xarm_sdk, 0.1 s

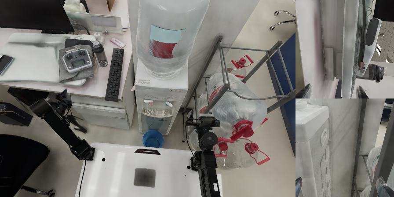R 244 -291 162, 100 1 -6, 1 -100 3, 88. L 353 516 41, 100 1 -10, 10 0 100, 49. Camera -124 -29 965, 46 3 -89, 9 -100 1
right.set_servo_cartesian([244.1, -291.2, 162.3, 151.9, -86.1, 28.6])
right.set_gripper_position(850)
left.set_servo_cartesian([353.2, 516.4, 40.8, 95.6, 0.1, 90.8])
left.set_gripper_position(477)

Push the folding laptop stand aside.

left.set_servo_cartesian([361.1, 512.2, 51.3, 94.2, 0.2, 91.6])
left.set_gripper_position(469)
